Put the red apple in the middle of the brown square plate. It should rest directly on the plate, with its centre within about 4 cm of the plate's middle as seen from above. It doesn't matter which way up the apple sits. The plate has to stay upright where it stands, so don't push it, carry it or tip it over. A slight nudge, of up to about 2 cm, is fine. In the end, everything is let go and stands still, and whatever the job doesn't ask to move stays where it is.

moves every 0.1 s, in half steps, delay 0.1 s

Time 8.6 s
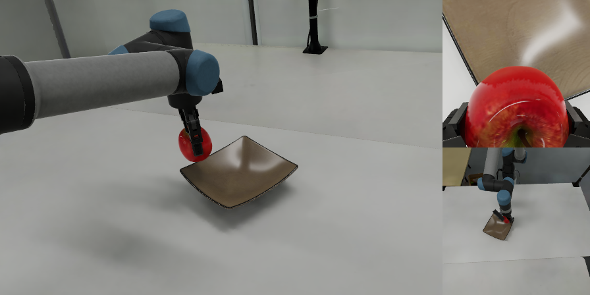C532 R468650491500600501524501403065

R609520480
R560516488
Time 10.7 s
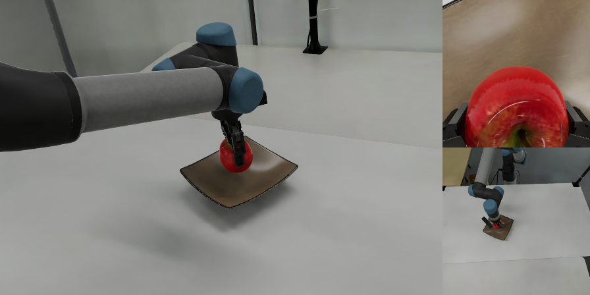C532 R483659489500600500523500403065

R499552498
R499552498
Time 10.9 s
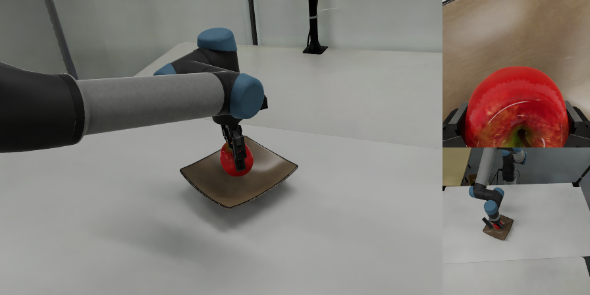C532 R483662489500600500523500403065

R499550498
R498540497
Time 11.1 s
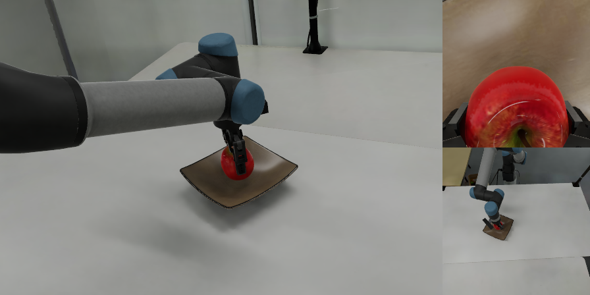C532 R483665489500600500523500403065

R498528497
R498518497498500501519
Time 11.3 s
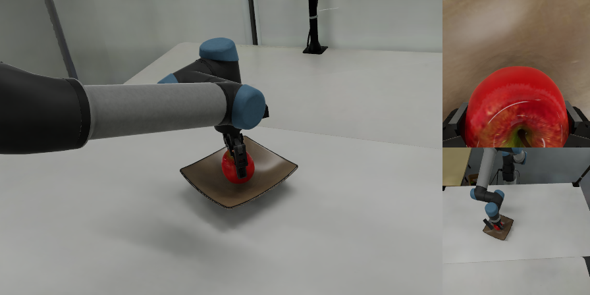C532 R483667489500600500523500403065

R498512497498500501519
R499508498498500501519
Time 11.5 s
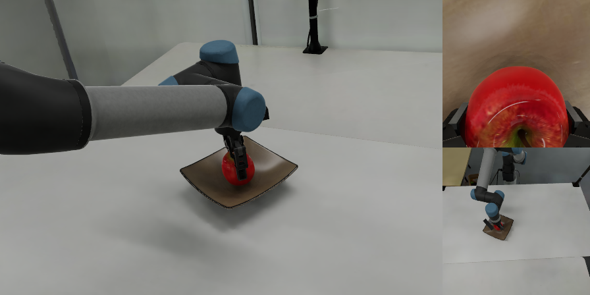C532 R483668489500600500523500403065

R499506498498500501519
R499504498498500501515
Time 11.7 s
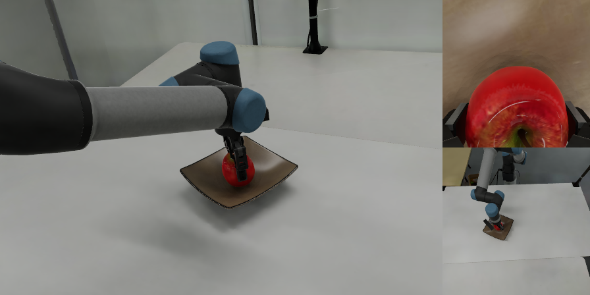C532 R483668489500600500523500403077

hold
hold
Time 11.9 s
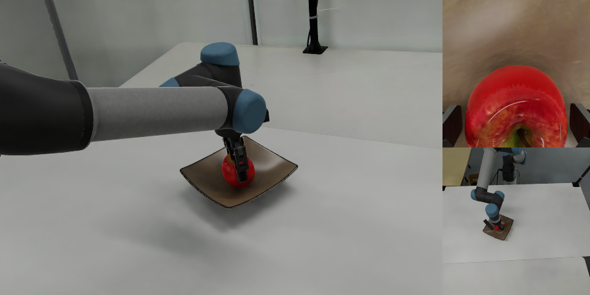C532 R483669488500600499523499403084

hold
R501496502
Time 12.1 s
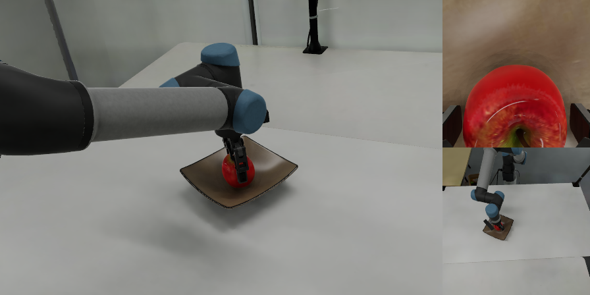C532 R483669488500600499523499403084

R501496502
R501496502
hold
R499472503
R498448501
R498410501
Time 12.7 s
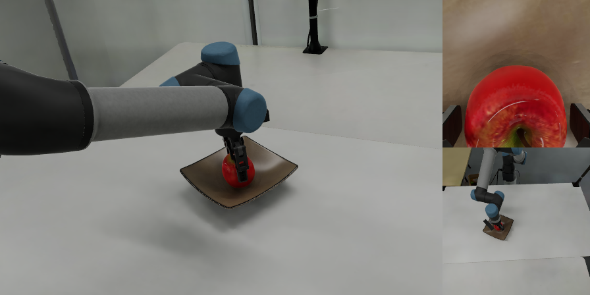C532 R483668488500600499523499403084

R498376501
R499358503
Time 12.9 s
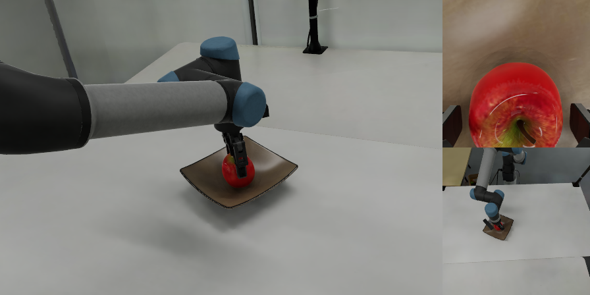C532 R483663488499600499523499403084

R499348503
R498380501
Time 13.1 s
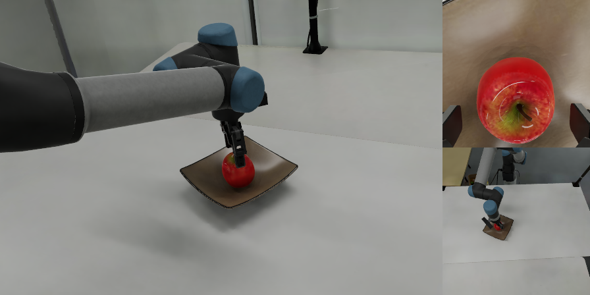C532 R483657489499600499523499403084

R498414501
R498446501
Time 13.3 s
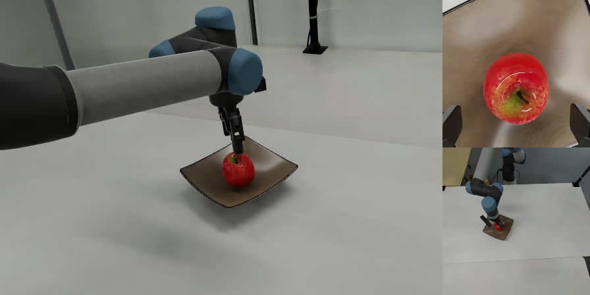C532 R483649489499600499523499403084

R500468500
R500480500
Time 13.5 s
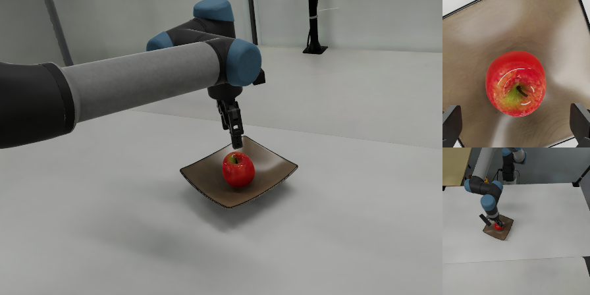C532 R483646489499600499523499403084

R500486500
R500490500
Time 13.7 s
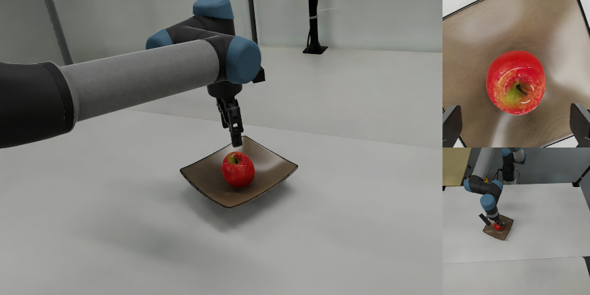C532 R483645489499600499523499403084

R500494500
hold
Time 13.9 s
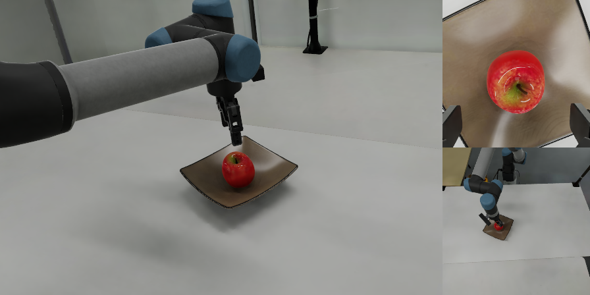C532 R483644489500600499523499403084

hold
hold
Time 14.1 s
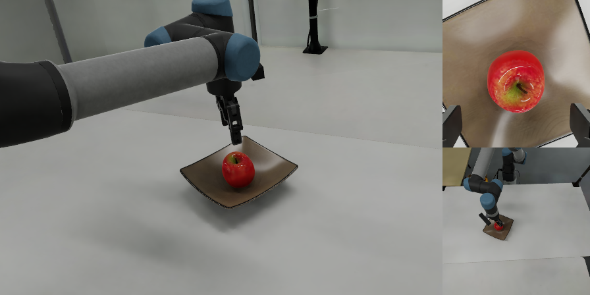C532 R483643489500600499523499403084

hold
hold
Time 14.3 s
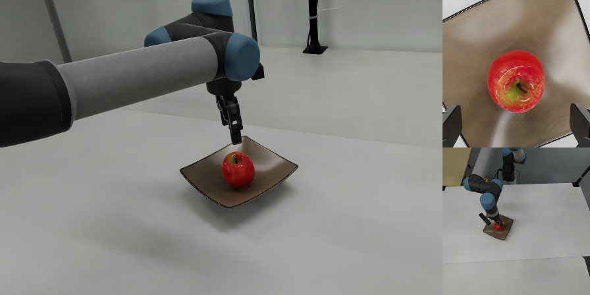C532 R483643489500600499523499403084

hold
hold
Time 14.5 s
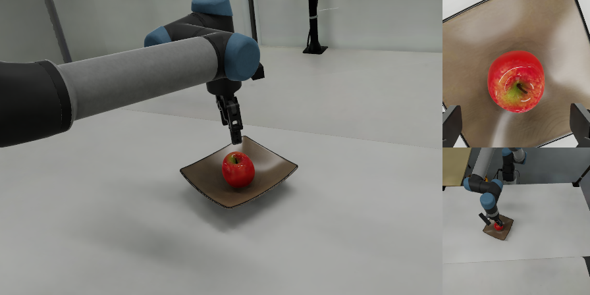C532 R483643489500600499523499403084

hold
hold
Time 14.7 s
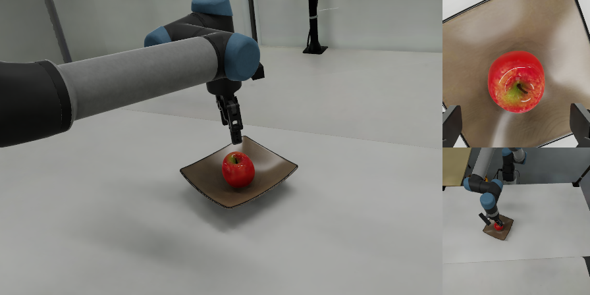C532 R483643489500600500523500403084

hold
hold
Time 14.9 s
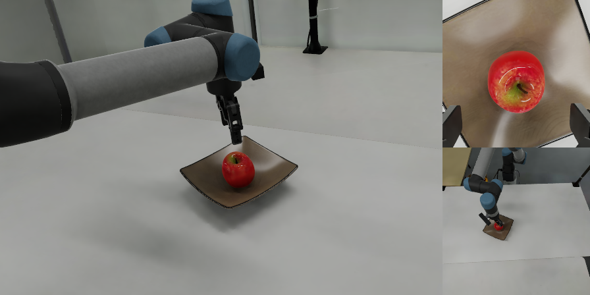C532 R483643489500600499523500403084

hold
hold
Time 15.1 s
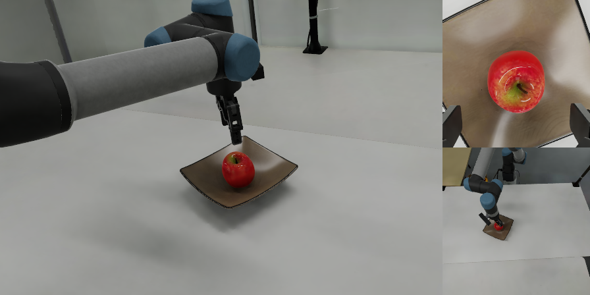C532 R483644489500600499523499403084

hold
hold
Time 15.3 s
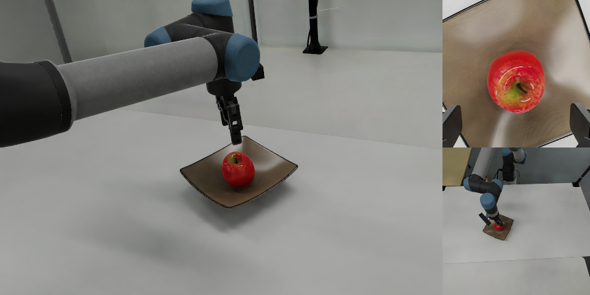C532 R483644489500600499523499403084

done
